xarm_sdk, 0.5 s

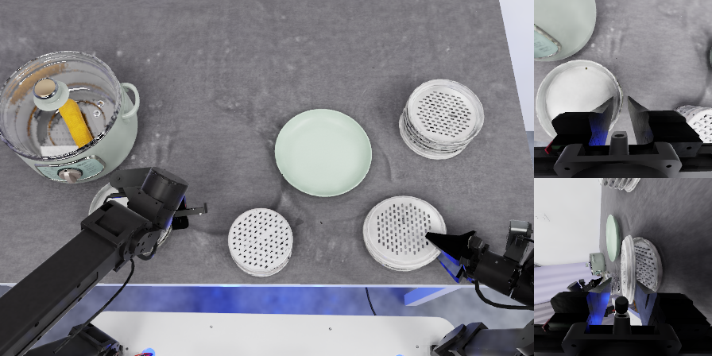R 199 -285 70, 55 75 -37, -22 -30 -93, 36. L 264 205 72, 46 6 -89, 12 -99 -1, 25. Camera -1 -3 884, 37 2 -93, 0 -100 -2
right.set_servo_cartesian([198.6, -284.6, 69.6, -111.7, 0.1, -36.1])
right.set_gripper_position(348)
left.set_servo_cartesian([263.6, 205.2, 71.7, -179.5, -27.5, 6.8])
left.set_gripper_position(242)

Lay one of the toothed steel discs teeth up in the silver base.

right.set_servo_cartesian([203.9, -280.1, 62.7, -128.5, 0.8, -36.7])
right.set_gripper_position(585)
left.set_servo_cartesian([263.6, 205.2, 71.8, -179.4, -27.5, 6.7])
left.set_gripper_position(236)
